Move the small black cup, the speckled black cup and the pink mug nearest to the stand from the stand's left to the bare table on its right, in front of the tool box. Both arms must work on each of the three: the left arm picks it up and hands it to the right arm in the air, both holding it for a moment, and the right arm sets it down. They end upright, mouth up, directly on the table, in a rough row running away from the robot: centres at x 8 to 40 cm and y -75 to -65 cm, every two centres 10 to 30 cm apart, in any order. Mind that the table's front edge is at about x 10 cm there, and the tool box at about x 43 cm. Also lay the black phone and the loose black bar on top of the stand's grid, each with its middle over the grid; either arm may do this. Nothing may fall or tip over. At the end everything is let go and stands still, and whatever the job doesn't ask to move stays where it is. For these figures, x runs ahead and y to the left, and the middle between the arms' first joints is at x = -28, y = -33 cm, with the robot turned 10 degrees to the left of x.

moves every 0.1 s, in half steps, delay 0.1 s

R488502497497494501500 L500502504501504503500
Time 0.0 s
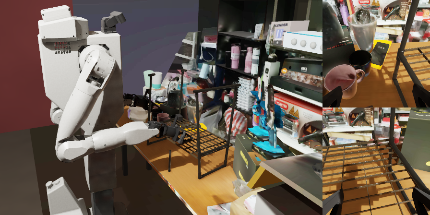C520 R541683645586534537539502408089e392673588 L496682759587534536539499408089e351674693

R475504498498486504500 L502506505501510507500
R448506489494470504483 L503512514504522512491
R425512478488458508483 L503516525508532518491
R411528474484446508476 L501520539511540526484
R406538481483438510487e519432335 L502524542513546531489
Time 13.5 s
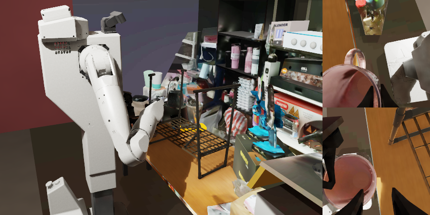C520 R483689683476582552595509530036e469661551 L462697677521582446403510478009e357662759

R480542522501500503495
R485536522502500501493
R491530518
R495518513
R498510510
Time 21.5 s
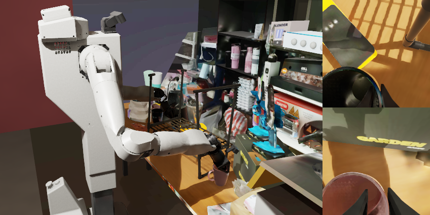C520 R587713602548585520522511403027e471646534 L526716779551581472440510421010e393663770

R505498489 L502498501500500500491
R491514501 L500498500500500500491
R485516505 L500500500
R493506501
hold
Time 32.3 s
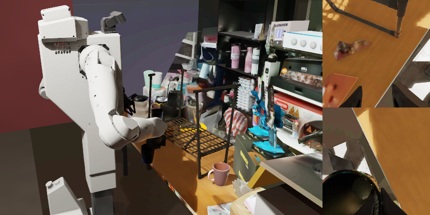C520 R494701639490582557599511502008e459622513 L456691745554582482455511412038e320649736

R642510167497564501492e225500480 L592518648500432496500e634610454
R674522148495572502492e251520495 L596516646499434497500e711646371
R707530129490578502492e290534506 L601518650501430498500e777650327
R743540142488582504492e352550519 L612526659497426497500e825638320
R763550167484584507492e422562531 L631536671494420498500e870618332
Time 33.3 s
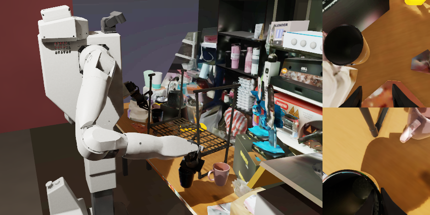C520 R546709589517585551588510453008e441636518 L479699794554581524519516403038e373681710

R649510469496526500492e598530540 L596530550490480498500e696506460
R619500478496520498492e578520530 L577520529491488496500e649500464
R588496486498514499492e561510521 L554508511493494497500e602496473
R553492492499508497492e537504511 L531500498
R524490495 L511496494
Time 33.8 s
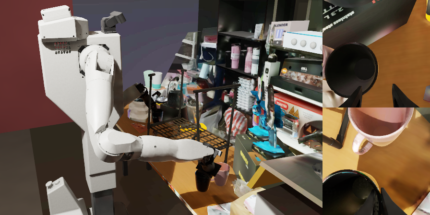C520 R564712586521586547582511443008e453641524 L491704803551582526531510405038e401683703

R506494496 L496502505
L496502505
hold
hold
hold
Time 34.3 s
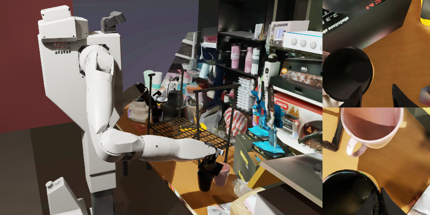C520 R567711585523586546581509442008e455641524 L493703801553581524530509405038e403683702

R501500498 L502504505
R501502498 L504506506
R500508500 L513516512
R499512502 L519522517e534496497
R499518502 L528530520500500500496e543494500
R499520502e506500502 L537530522
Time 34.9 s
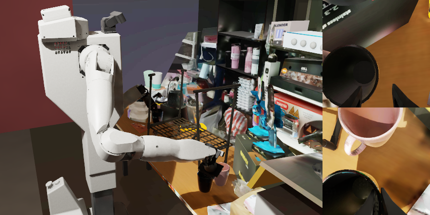C520 R567712584522586546581510442008e455641524 L493708805551582526530511405037e405683703

R502520501e506498500 L538530507499502497494
R500516504 L528526505
R502508501 L519516501
R506502500 L513506501
R506500502501500498521 L509500499499500497469
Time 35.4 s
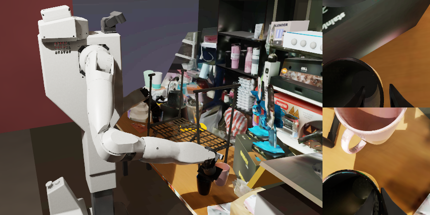C520 R566716584522586546581510442008e456641524 L498714808551582526530511405031e411682704

R504500502500500500521 L507498499499500497469
R501500503500498500518 L507498499499500497483
R498504499 L504500500498500499492
R499506497 L504500500498498499492
R498506499 L503500499500500500492
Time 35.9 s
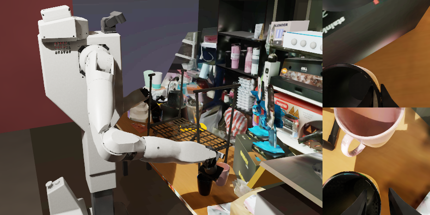C520 R568715585522586547581510442028e456641524 L499714808552581525530510405009e411682704

R498504499
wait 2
R496490494 L505490489
R494476489 L507480479
R477448477500500500506 L512454451
R460426471501500498506 L518430430
R413428486501496498505e423448451 L482434413502518496492
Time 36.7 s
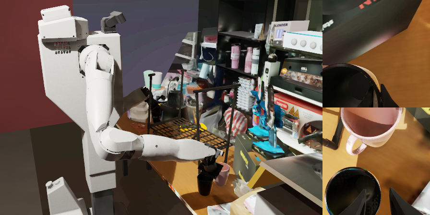C520 R566708583524585547581509442031e453638522 L500710802551583525531510405009e409682701

R368440504502492501500e389452454 L444452405502532496492
R329440520504490502500e356460462 L396476405502542501492
R302432529506488500500e325466473 L364494416507542505492e327500485
R283428549507484499500e310474484 L363488402506552502492e317488487
R269422567507478499500e300480497 L360482384504558502492e306476487
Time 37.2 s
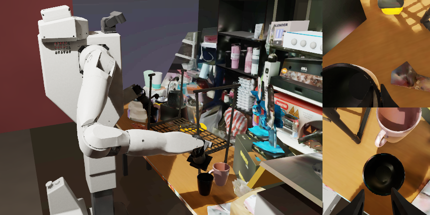C520 R551698584523583550584509446034e440633516 L488703781557582511507508401009e389683695

R266428600507470499500e320488506 L357476370504564500492e295460489
R272434629504464500500e348494513 L346478361504570502492e282444488
R301446656504458500500e407506516 L342478344504576502492e275428489
R348462669504458500500e475516513 L341476324502582501492e273410489
R411484654504464502500 L352478298502588501492e281400490
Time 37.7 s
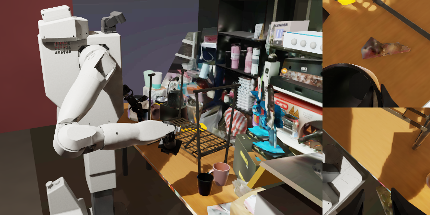C520 R513689608510582557594511468034e419633517 L468700763558581494476510404009e361678693

R463492626499468497500 L363476277500594500492e293392493
R477488625499468493500 L388476257499598502492e318398505
R464488639499464493500 L413478244497600501492e346408521
R450490657500460496500e634558549 L451480242497596501492e392436542
R445492674500456496500e649574574 L485484264498584499492e444470561
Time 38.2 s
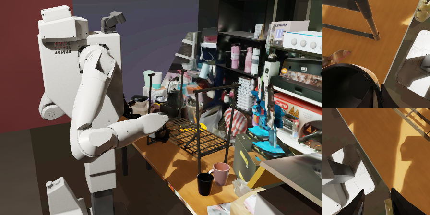C520 R500688636496581559599512490034e433639520 L454698728548582468433510427009e336667693

R438490697498450495500e665592603 L518490315500566500492e503508572
R426490722500444496500e680606635 L546490363504550495492
R417490732498440495500e684612656 L556490402505538493492
R415490744498438495500e689616677 L549490412502532494492e569542559
R418490730498442495500e677608675 L532492438501522498492e552528558
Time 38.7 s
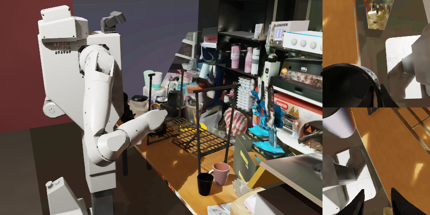C520 R494688652488581558599512505034e446647528 L458698685525581448405509469009e337668704

R423488717498444495500e668596671 L522494463502516496492
R431486692499450493500e652582656 L515498495503506497492
R441486668499456493500e635570640 L508496490e512504533
R453486641497462492500e615554619 L504492491e507502531
R464486613499470493500e595542600 L504494502
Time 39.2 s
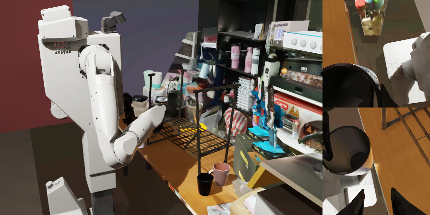C520 R487689670479580556597512519034e457656540 L462697676520581445403509478009e344672711

R475486587499476493500e576530577 L503496508
R486488559498484495500e555518555 L502494501
R499488534500492496500e532510533 L503494499
R510492513 L501494498
R506498500
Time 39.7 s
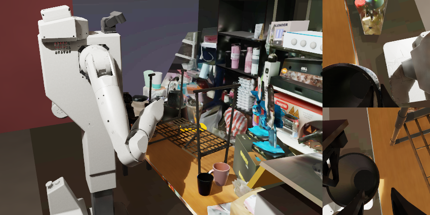C520 R482687682474581552594510531034e468661551 L462697677520582446403509478009e344672714

hold
hold
hold
R500506500
R498508504
R494518508
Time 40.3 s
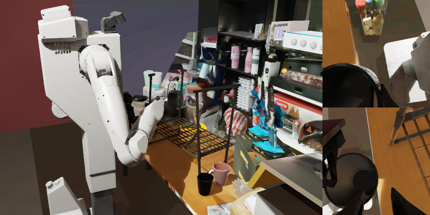C520 R483687682475581552595510531034e468662551 L462697677521581446403510478009e344672714

R489524515
R483532521
R480536527
R486530523502500501494
R490524520502500501494e476520521
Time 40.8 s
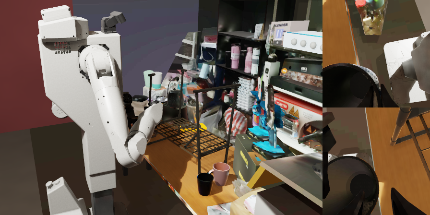C520 R481694686475582552595510530034e465664554 L462697677521581446403510478009e344672714

R495514513500500500495e478516517
R491510511
R498504506502500501471
R501500503500500500472
R506502502501502498483
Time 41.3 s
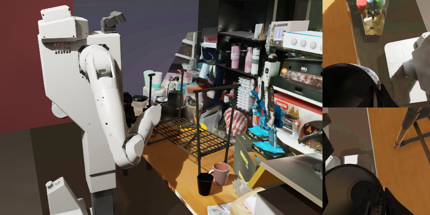C520 R479697688474581552595511530017e462667557 L463697677522581446403510477009e344672714

R502500501501500498484 L496500498
R500500500501500498485
R502500501501498498485
hold
hold
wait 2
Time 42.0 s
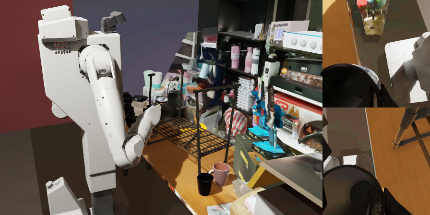C520 R479697688475582552595510530015e462667557 L462697677522581446403510477009e344672714

L498500499500502500514
L498500499500502500508
R501500498499502502489 L501500503502498501518
R500496500499502502492 L510506506503494499511e505498530
R495492502501500503492 L504492510503496499509e506498544
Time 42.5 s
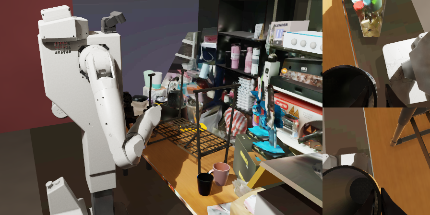C520 R480699688476582552595509530008e461667557 L462696676520581444403510479024e344672715

R495494502501500503492e484508507 L496480520
R498498488501504503492e470506494 L489456543502494501506
R505498476502510501492 L483438556500490500505
R508504438499520502492 L468458588498472499506e436454551
R512506408499528502492 L452490610495458502500e396430526
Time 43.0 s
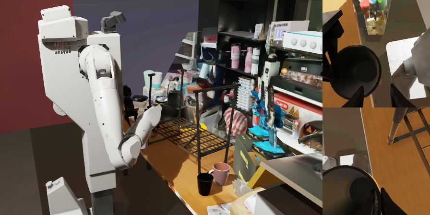C520 R482697685478581554596509525008e457667555 L461686685525580446404512473034e342670722

R524512369497540501492e376454401 L435514631495448507500e375418487
R525514344497548503492e346442395 L430518644492442508500e380420446
R527512319498556504492e315428393 L450514659491432505505e405440420
R536512292499566502492e285412396 L460518676490424504505e436460404
R545512261497576501492e259398403 L496528673490424502507e489500411
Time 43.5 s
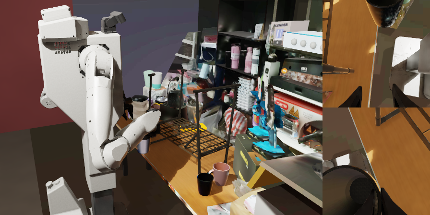C520 R486698670488581557599509508008e443663544 L453686709539579453416509446038e326659721

R553514230497584501492e235386414 L528536646488430502500e539538432
R559514200497594501492e214380432 L574534615490442498505
R564516172496602500492e200378456 L603526603493450495500
R579518147493610501492e205388482 L617524598496452494505
R593522123493618501492e215402508 L626528598495452496500e641576489
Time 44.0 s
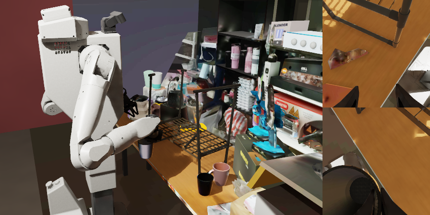C520 R492698652501580560598511485008e422657537 L463693746559577476459504409047e336667708

R620530115490622502492e256432529 L633532596495452496505e656570484
R641538112487624505492e306462545 L643532600495448496500e671566478
R669550143484618508492e387500553 L653536600495450496506e687558478
R684558195483606510492e473534556 L663540598493452495500e700548477
R667556283485580509492e540554549 L677548584493460495505e704536487
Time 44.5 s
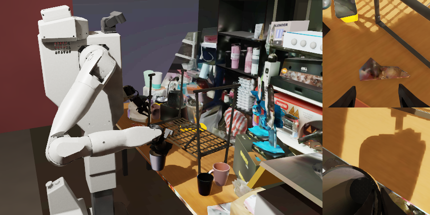C520 R513701612527582550579511439008e401654540 L486700764565575494488502401055e363679706

R633536397493544506492 L689556572495468496500e707524497
R575510501506512502492 L696562555496478498505e702512510
R545500512504502502492 L702564540496486498500e696502518
R532502481494504500492e538478460 L681556529498490499500e668496522
R518504482e526480469 L658548522e644490523
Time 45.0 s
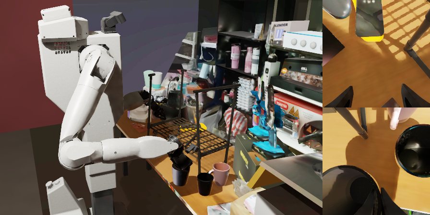C520 R538708591538585536555511417008e412659541 L513710775567575502504500400061e392683706

R504502495 L620532513e606490520
L579518509e569490516
L537506504
Re507482477 L511504505
R502500496e509482478 L501510503
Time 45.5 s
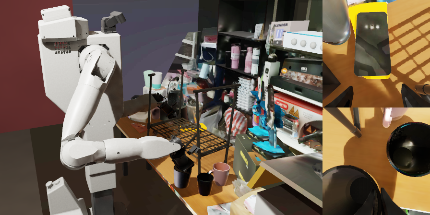C520 R538709590537586535555510417008e415656538 L533715777568574503505500400061e411682710

R504498495 L500508500
R502500494 L499504502
hold
hold
hold
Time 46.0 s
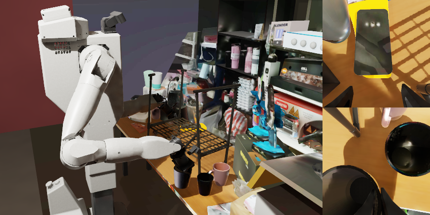C520 R539709590537586535555510417008e416654535 L533716778567574503505500400061e411682710

hold
hold
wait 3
L504502500500500500505
R499502502 L506504500500500500505
R499506502 L514510502500500500508
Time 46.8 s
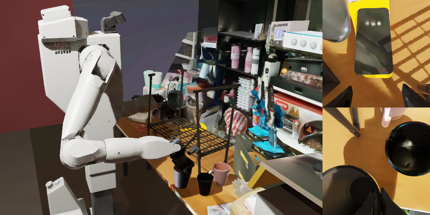C520 R538709590537586535555510417008e416654535 L533717778567575504506500400064e411682709

R500508500e510484480 L524510504500498500506
R500512500e513478475 L538512507501498498512
R500514496 L547514506499498497510
R500516494 L546520508499498497512
R499518497 L542522509500498500507e531492519
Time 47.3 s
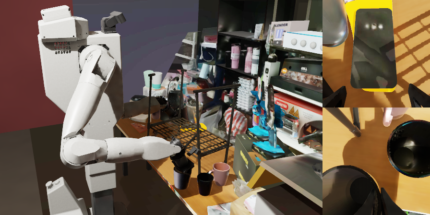C520 R538711590537586535555510417008e418651532 L539722779566575505507500400080e417681710

R500516500e512484481 L530522506e518494520
R502512501e516478476 L518522503
R502506494 L508514508
R501504492 L502510510
R502504496500502500521 L501500509501500498465
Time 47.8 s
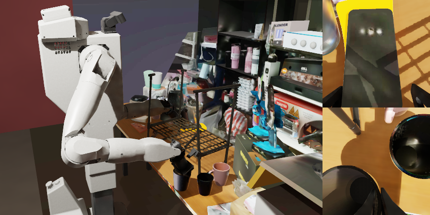C520 R538714591537586536555510417008e420649529 L545727778566575504508499400085e422679711

R500504496500502500521e506490490 L501496509501500498465
R500504496498500499518e507488488 L500496506501500498478
R499504493 L500496504501500498480
R498506495 L500496504501500498480
R496504498 L501496503500500500480e495500511
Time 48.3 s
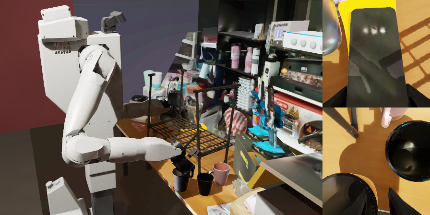C520 R540713590539585535556509417028e421648528 L545728779566575505508499400071e422679712

R497504501 Le495500511
L498488506
L497476501
L498472499
Re516476476 L499476502
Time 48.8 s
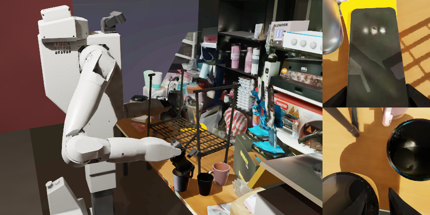C520 R539713591538585535556509417028e421647527 L545726779566575505509499400071e421679713

Re515476478 L501488503
L502494501
R504496495 L503496499
hold
hold
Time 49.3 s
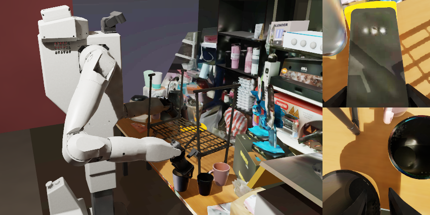C520 R538714591538586535556509418028e422645525 L545724779566575505509499400071e421679713

hold
hold
hold
hold
hold
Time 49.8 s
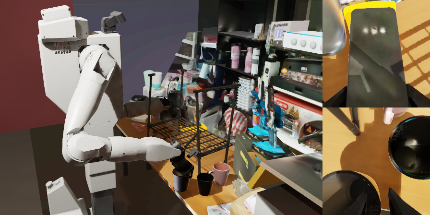C520 R539714591538585536556510417028e422644525 L545724779566575505509499400071e420680713

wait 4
R495488496 L487494499
R490476492 L477488497500502500490
R476444479502500496510 L447472491500506500490
R465418470506498492510e450438464 L422464489500506500490
R457416467510496480521e417434470 L391456487502506501490
R453422468515494469517e389450495 L376454486501506503490
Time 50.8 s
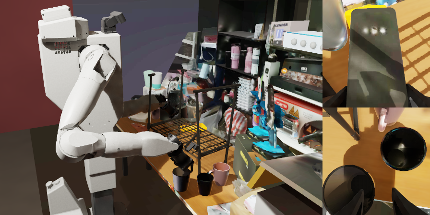C520 R537701586543582537556508417040e416639522 L536715777568574502505499400071e410681713

R457442474513496473515e392478516 L368448484501508503490
R462464478510498480507e404502534 L369446487502508501490
R475488487506500492505 L372444484502510501490
R489494495 L375444479501514503490e389490497
R496496498e477534536 L390446468501530503490e394484526
